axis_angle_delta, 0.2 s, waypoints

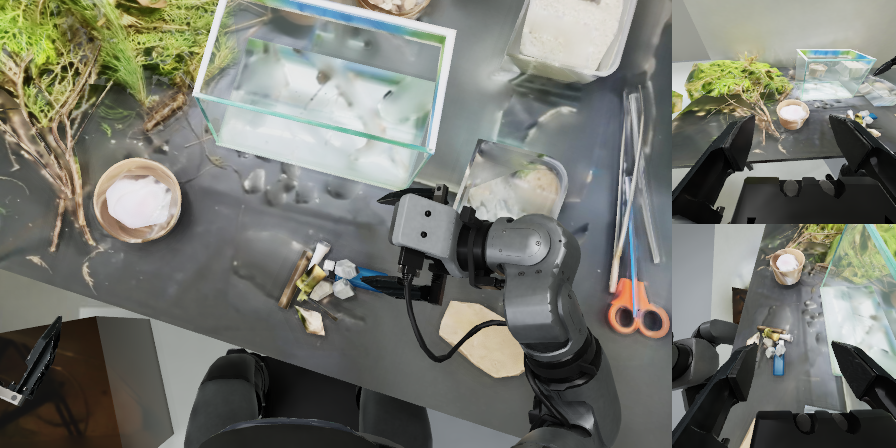R 237 -73 135, 12 76 -64, 98 -20 -6, 80. L 160 281 178, 89 -37 -26, -37 -93 6, 80. Camera 146 5 850, 15 -4 -99, 1 -100 5

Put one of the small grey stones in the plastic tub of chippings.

right position: -0.9 3.0 -1.7; rotation: -0.52 -0.15 0.84 15.5
